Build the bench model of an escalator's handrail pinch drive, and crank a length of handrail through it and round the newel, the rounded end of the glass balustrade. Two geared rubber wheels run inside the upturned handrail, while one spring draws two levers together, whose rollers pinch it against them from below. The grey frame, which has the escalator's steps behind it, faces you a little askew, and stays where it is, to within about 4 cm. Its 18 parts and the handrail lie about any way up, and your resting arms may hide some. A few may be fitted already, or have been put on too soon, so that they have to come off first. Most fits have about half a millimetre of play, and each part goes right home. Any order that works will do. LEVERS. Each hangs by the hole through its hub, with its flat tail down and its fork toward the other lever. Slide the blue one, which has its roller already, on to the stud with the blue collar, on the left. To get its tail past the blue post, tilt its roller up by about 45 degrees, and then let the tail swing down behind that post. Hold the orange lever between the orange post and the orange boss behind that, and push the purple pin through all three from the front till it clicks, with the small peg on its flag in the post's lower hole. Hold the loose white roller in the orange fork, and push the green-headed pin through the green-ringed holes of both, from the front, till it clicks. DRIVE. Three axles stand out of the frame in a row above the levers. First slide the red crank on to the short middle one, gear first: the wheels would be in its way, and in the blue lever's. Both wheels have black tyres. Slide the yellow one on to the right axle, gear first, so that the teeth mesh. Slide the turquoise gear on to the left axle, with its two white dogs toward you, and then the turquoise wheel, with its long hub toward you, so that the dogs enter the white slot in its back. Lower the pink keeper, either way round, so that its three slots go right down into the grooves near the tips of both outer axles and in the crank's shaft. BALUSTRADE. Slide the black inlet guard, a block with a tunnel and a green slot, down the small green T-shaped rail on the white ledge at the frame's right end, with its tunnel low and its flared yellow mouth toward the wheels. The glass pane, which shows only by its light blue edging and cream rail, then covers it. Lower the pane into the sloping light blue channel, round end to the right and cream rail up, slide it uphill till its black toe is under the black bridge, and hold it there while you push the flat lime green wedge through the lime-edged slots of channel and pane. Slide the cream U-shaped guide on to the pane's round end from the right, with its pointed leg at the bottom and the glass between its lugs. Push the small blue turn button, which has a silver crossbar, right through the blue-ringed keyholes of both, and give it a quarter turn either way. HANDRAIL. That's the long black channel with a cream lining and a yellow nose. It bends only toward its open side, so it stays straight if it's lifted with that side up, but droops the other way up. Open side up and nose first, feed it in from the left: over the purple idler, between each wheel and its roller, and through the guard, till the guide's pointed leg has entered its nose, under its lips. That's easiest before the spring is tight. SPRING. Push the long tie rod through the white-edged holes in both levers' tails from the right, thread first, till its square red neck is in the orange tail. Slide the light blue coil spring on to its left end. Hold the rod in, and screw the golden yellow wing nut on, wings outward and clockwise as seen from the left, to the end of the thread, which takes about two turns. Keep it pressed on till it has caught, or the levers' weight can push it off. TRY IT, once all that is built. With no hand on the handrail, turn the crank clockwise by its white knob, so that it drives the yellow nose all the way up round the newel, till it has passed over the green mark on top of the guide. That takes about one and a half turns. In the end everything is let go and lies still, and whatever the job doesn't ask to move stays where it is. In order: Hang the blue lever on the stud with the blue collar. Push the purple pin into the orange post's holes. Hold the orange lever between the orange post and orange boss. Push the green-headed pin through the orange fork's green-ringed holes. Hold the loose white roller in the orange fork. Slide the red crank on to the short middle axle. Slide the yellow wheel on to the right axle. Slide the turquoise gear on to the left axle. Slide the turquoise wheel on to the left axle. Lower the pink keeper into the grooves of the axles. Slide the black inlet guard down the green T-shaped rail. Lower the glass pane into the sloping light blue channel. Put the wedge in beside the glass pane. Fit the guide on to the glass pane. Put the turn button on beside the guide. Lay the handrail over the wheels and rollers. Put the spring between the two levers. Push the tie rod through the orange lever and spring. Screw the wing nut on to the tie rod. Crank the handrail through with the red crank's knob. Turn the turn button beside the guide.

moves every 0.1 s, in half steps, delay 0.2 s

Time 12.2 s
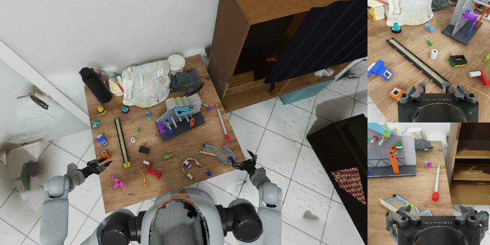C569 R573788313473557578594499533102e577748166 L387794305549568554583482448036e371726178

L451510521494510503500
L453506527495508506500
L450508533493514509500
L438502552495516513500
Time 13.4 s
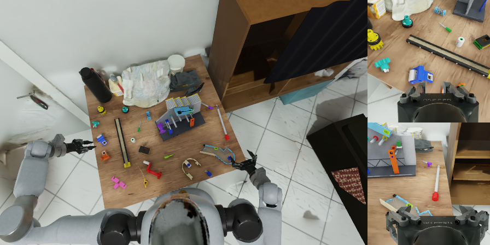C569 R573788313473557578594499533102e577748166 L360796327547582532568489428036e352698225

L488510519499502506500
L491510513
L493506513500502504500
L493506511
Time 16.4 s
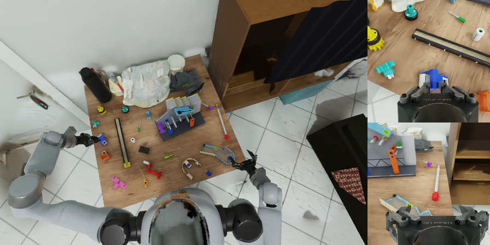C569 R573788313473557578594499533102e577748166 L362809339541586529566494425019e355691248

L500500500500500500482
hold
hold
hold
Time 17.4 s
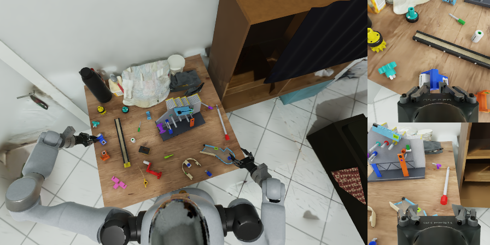C569 R568786316460556572590509543068e585750172 L361806339541586530566494425019e354691244

R474498515493482513481 L565456495512516499490
R470496515492482515493 L571466492516518500490
R468494515492482515500e567476551 L575470492518520500490
R468494517492482515500e573464554 L577470494518520500490
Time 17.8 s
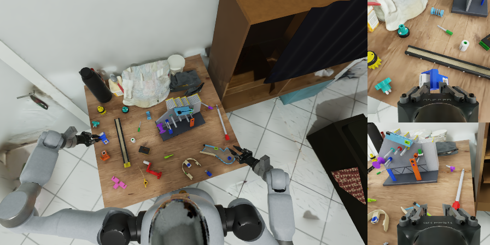C569 R561784320442553562580523555031e602747184 L372796336543584532558502419019e352693232

R466498513490482515500 L579470494518522500490
R466496514492484515500 L577472494518522500490
R464494514492484515500e554468560 L575474494518520500490
R460492514490484517500e561456565 L577474494516520500490
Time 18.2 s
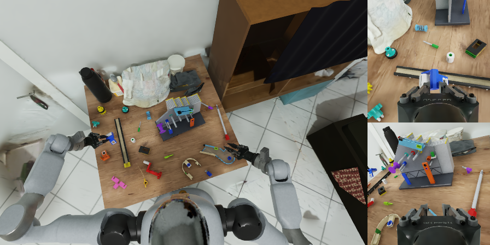C569 R554783323431549553571534562031e612744193 L385792335546581535547511413019e352698224

R464498512488484515500 L579474492516520500490
R461496512488486515500 L577474494518520500490
R459492512488486517500e539466569 L577478490518520500490
R455490511490486517500e542456575 L577476490518520502490
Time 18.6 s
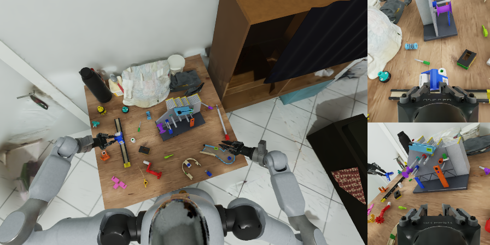C569 R546781325420543541559546566031e621739206 L399788333551577538535522409019e352701219

R457498509486488515500 L577476490518522500490
R453496509484490516500 L577476492518522500490
R451490509486490517500e511496564 L574482490516520500490
R447488508486490517500e508496561 L576484486516520500490
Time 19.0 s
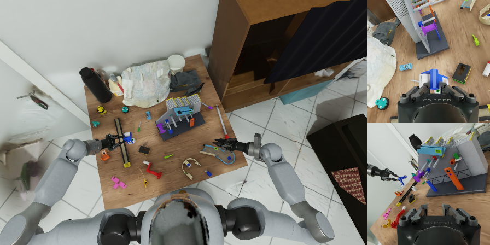C569 R536779327412535530546559566031e627735219 L414784332556572540522534409019e352703216

R447492506484492514500 L576486486516520502490
R447490506482494516500 L576484486516520502490
R443486504482496518500e488526537 L576484486516522500490
R441484504480498518500e492516537 L576486486516522500490
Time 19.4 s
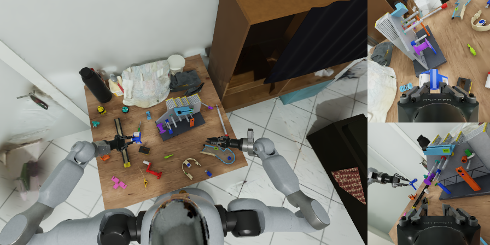C569 R526776328406527521534571561031e627737229 L428780330561568541510545411019e352703217

R448490500481498512500 L568488487516520500490
R446490498481500512500 L568488485516522500490
R442486496478502514500 L572488486516522500490
R449488490479500512500e501496524 L564490487514520499490
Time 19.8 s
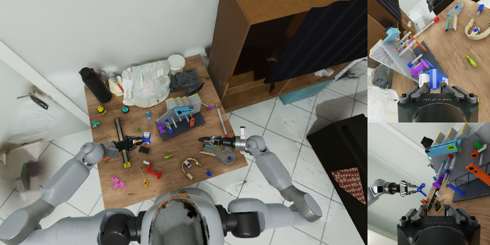C569 R513773329403518517525584549031e624742236 L443777328567562540496557418019e352699223

R451488487479502510500e504492519 L564490485516520500490
R449488487475506509500 L568490487518522500490
R456490483479504508500 L558490486514520499490
R455488469483504506500e508486503 L553492490514520499490
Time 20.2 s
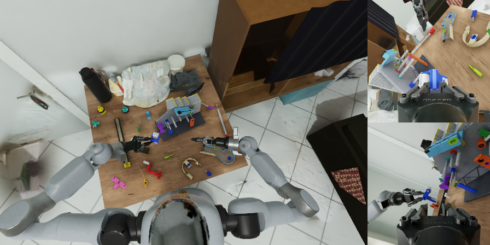C569 R505771328402514517519592535031e623743239 L455774327572558538486566426019e352695229

R452488463481506504500e516472504 L555492492518520500490
R456490457486502502500 L547492491514518499490
R478492476 L541492492512518499490
R495500491e512474515 L537492496514518499490
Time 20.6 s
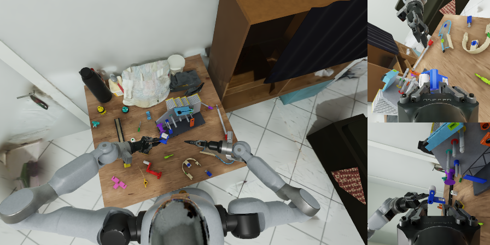C569 R496769323403512520516596522031e624742239 L466772325578553534477574437019e353690239

Re516468522 L532494497514514499490
L524496499510510501490
L514498499504506500490
L512496499506508501490
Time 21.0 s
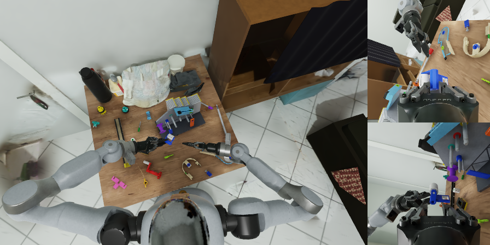C569 R494768321403512520516597521031e626738241 L473771324581550530471580447019e355688245

Re508476517 L512498499508510499490
Re510472521 L514496501508510499490
L512500503508508501490
L512498501508508501490
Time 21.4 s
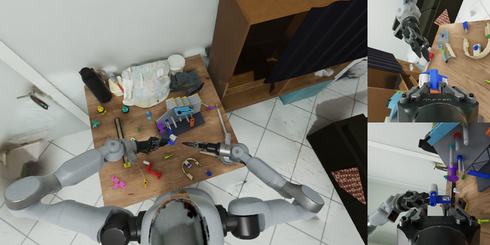C569 R494768321403511520515597521031e627737242 L476770323583548527468582453019e356687248

L512498499506508499490
L510498501506506499490
Re506480515 L504500502
Re507482513
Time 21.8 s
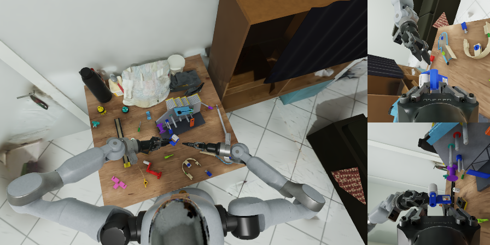C569 R494768320403512519516597521031e627735243 L479770323585546525466585459019e357686251

hold
hold
hold
hold
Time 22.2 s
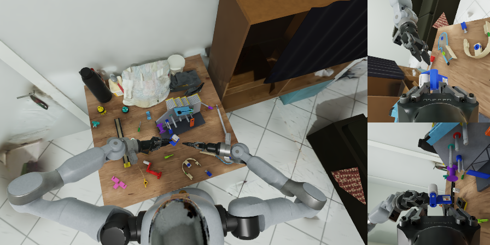C569 R494768321403512520516597521031e628733245 L479770323585546525466585460019e357686252

hold
hold
hold
hold
R481500504
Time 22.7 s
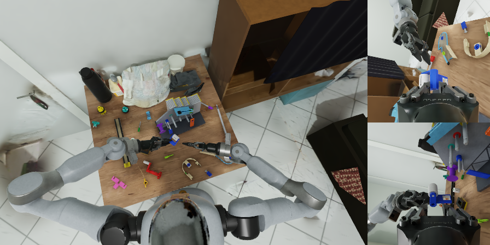C569 R494768321403512520516597521031e628733245 L479770323585546525466585460019e357686252

R467500507502500498500
R463498504
R476496501
R480500500
R482502502e496500520
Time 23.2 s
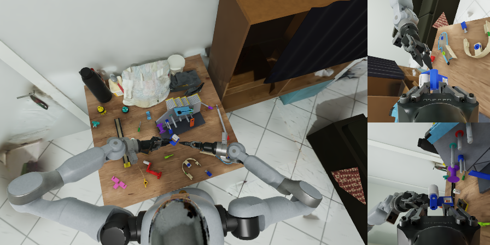C569 R489768322403512520516596521031e626737247 L479770323585546525466585460019e357686252

R482502502e498498522
R486502501
R488502503
R490502501
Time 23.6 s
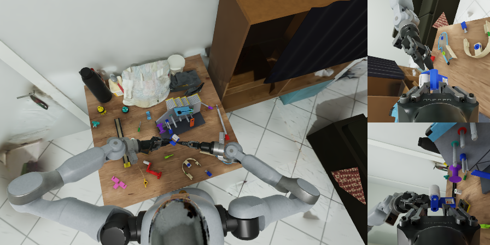C569 R486768322403512520516596521031e625738250 L479770323585546525466585460019e357686252

R490502501
R490502503
R490502503e498496516
R494502501500500500469e501492512
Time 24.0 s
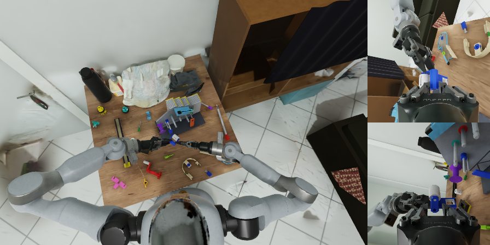C569 R484769322403512520516596521031e624739251 L479770323585546525466585460019e357686252

R498502498500500500469
R500500500500500500480
R500500500500500500485
R500500500500500500485
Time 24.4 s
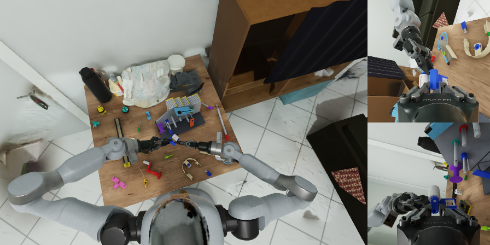C569 R483769323403512520516596521016e624738253 L479770323585546525466585460019e357686252

R500500500500500500485
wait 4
L500500500500500500517
L500500500500500500517
L500500500500500500515
L500500500500500500505
hold
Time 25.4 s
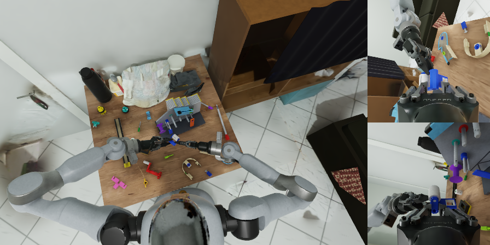C569 R483769323403512520516596521016e624738253 L479770323585546525466585460032e357686252

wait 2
L482490496
L469482491
L469482491
L485490492
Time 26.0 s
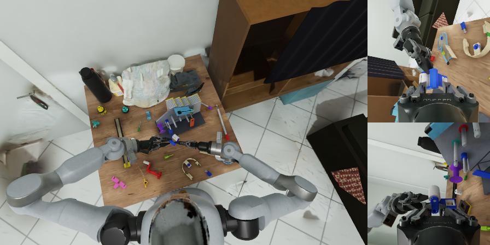C569 R483769323403512520516596521016e624738253 L476769323585546525466585460034e356687249

L487492495
L485492492
L485492492
L489492493
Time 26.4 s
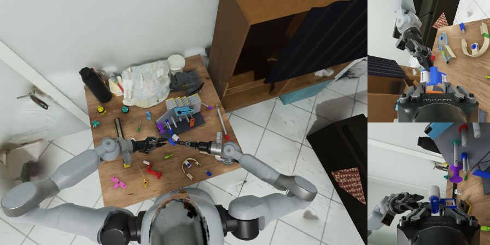C569 R483769323403512520516596521016e624738253 L472767322585546525466585460034e354689242

L490492495
L490494495
L490494495
L490494495
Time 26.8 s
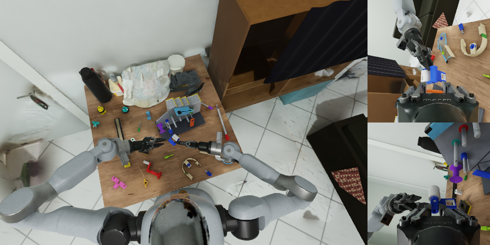C569 R483769323403512520516596521016e624738253 L469765321585546525465585460034e353690238

L496496496
L500498496
hold
hold
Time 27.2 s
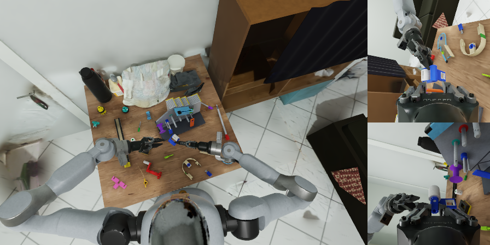C569 R483769323403512520516596521016e624738252 L468764321585546525465585460034e352692234

hold
R497506506505506492490 L472492503498498502500
R493512511509512487490 L443484508496494504500
R489508507512514485490 L432482517496492504500
R489510505512514485490 L432482515496490504500
R491512505509514487490 L428484514495488506500
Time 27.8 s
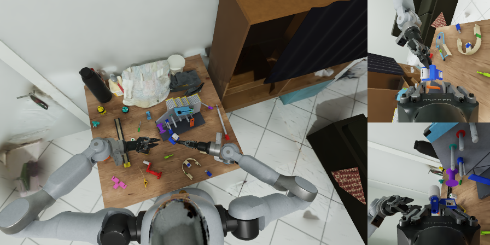C569 R482771325406519528526593525016e624738252 L460763321583549526465583456034e352696227

R491516505509514487490 L428484512495488506500
R489518505509516487490 L430484511495490508500
R489518507509516487490 L427484506493488507500
R491518505509514489490 L429484506495488506500
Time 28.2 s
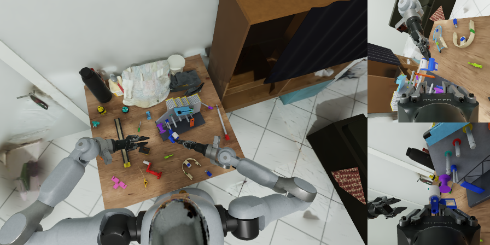C569 R482775328411525539537588528016e623740251 L447761322579553529465579451034e352703218

R493522509509516489490 L429486504495486508500
R495528510507518489490 L432486501493486507500
R493524507507514491490 L439484502493488505500
R496516504505508494490 L455490503496492504500
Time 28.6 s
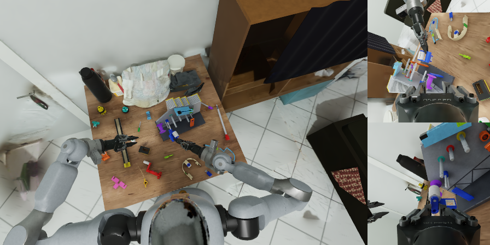C569 R481779331420530552549582529016e621744251 L433759322574559532465574443034e353709210

R499512512502508496490 L464492498497492506500
R502512518502508498490e485522494 L468494495495492506500
R500512518502506498490e485522494 L475490493496492504500
R502510518502506498490 L478492496498494504500
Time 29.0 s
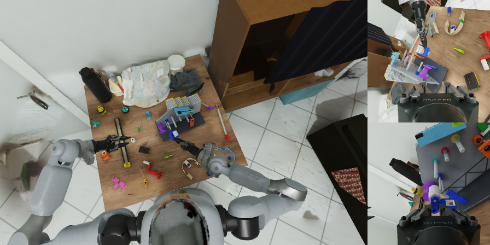C569 R481782333425531559555579528016e619748251 L424758321569564534466571438034e355713206

R500506516502506498490 L484494496498494504500
R501506512 L488494497
R499506510502504500490 L488496497500496502500
R501506510 L488496497
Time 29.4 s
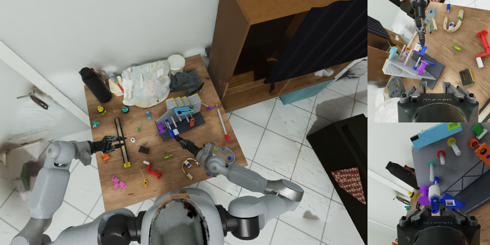C569 R481784337428531562557578527016e616751250 L420757320566566535467568435034e355714204

R499506506500502498490 L488496497498496502500
R501506508500502498490 L488496497
R497500506 L494498499
hold
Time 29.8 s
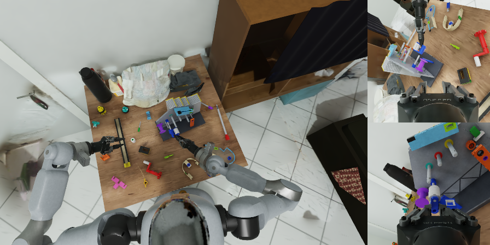C569 R482786338430531564558577526016e616752251 L417756319564567536468567433034e356716203

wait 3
R500500502
R500498504
R497500510
R495500512
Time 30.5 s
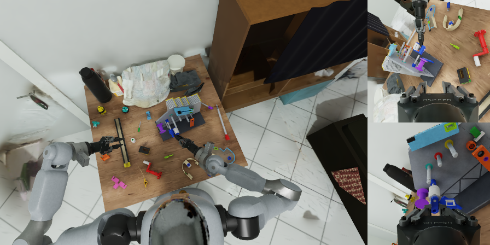C569 R482785339430531564558577526016e615752251 L417756319564567536468567433034e356716203

R497500508
R497498508
R495500512
R497498510
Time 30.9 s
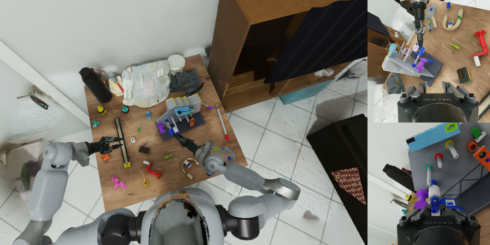C569 R481785341430531564558577526016e614753252 L417756319564567536468567433034e356716203

R497500510
R497500510
R497500508
R500500504
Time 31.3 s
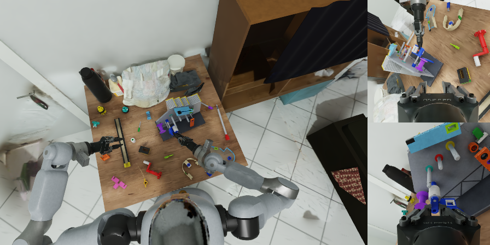C569 R480785342430531564558577526016e613754253 L417756319564567536468567433034e356716203

hold
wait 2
R495500512
R492500521
R489500525
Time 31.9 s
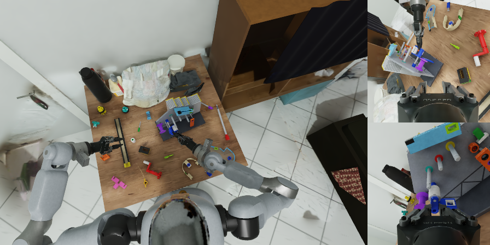C569 R480785343430531564558577526016e612754254 L417756319564567536468567433034e356716203

R489500523
R494500515
R495500513
R495500513
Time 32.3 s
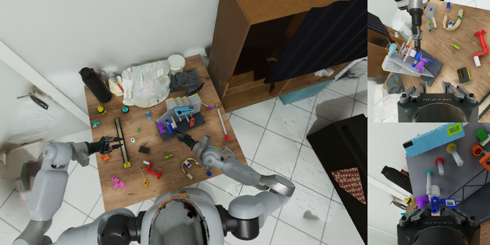C569 R478785348430531564558577526016e610756257 L417756319564567536468567433034e356716203

R494500515
R497500510
R497500508
R497500508
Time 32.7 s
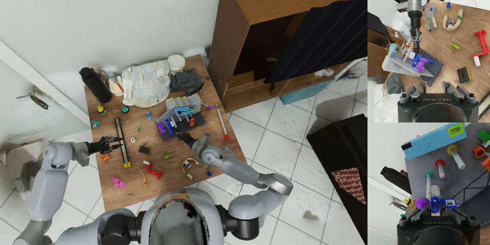C569 R477785350430531564558577526016e609757258 L417756319564567536468567433034e356716203

R497500508
R497500508
R497500508
R497500508
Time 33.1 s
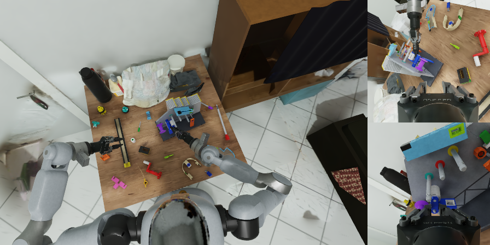C569 R476785351430531564558577526016e608757259 L417756319564567536468567433034e356716203

R497500506
R500500502
hold
hold
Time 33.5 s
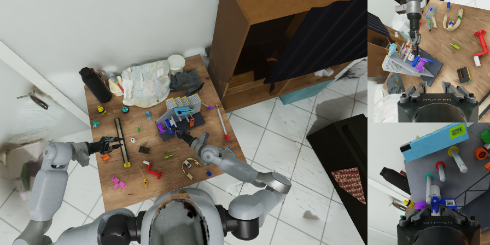C569 R476785352430531564558577526016e607758259 L417756319564567536468567433034e356716203

R500500502494500515490
R502502502487500529490
R502504502484500535490
R502504502484500537490
R502504502484500537490
R502504502484500535490
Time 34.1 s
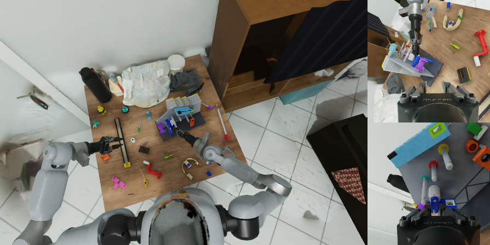C569 R476786352424522561541589519016e607759256 L417756319564567536468567433034e356716203

R500504502484500535490e479528470
R500504502484502537490e473532469
R500504500484502537490
R500504500484500535490
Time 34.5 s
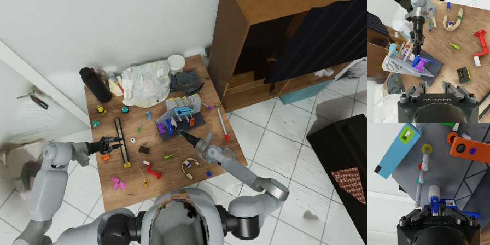C569 R476787352420507559514599506016e604763251 L417756319564567536468567433034e356716203

R500502500492500521490
R500502500497500508490
hold
hold
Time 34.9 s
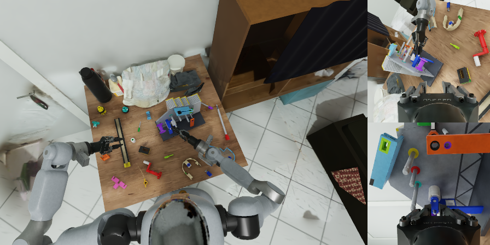C569 R476787352419499559498600500016e601767248 L417756319564567536468567433034e356716203

hold
R500500500500500500515
R500500500500500500515
R500500500500500500513
R500500500500500500505
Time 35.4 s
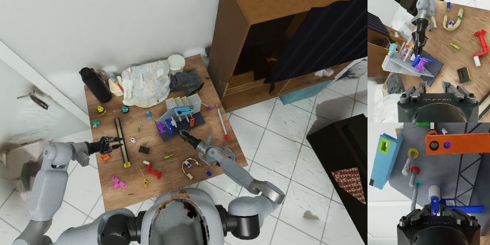C569 R476787352419499559498600499026e601767248 L417756319564567536468567433034e356716203

hold
hold
hold
R509500493
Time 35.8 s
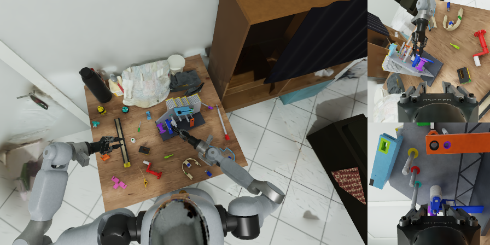C569 R476787352419499559498600499030e601767248 L417756319564567536468567433034e356716203

R520500486
R541502472
R555502460
R546502465
R550506483505498490500
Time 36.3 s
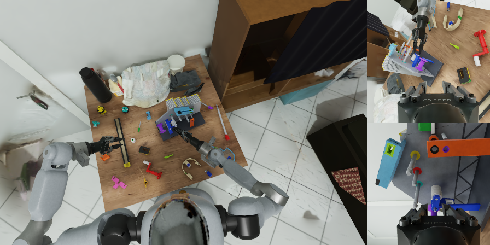C569 R481787349419498559497600500030e605764245 L417756319564567536468567433034e356716203

R562508499510496481500
R554508504508496483500
R541506512512494479500e520476498
R540508518517492472500e518476504
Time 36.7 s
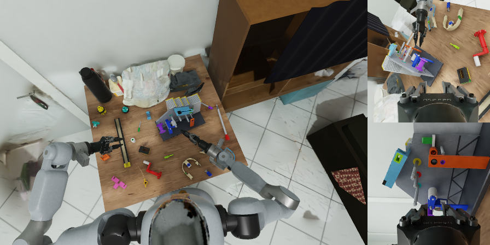C569 R492789346418503558505600503030e613757242 L417756319564567536468567433034e356716203

R553512532520494468500
R551512532520492466500
R551512534520492466500
R551512536522492466500
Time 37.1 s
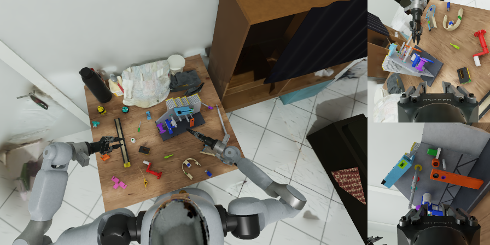C569 R500790350417512554524596516030e618751244 L417756319564567536468567433034e356716203

R551514536522492466500
R551514536520492468500
R552512538520492468500
R552514540522492468500
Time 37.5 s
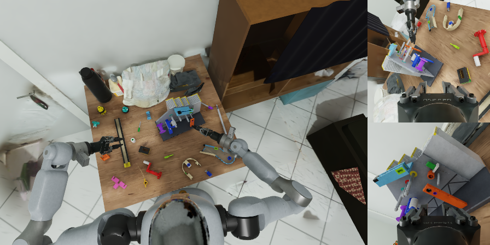C569 R511793357418526551546582533030e621745248 L417756319564567536468567433034e356716203

R552512540522490468500e502490514
R552514540522490468500e501492514
R553510546523492470500
R552512544523490470500
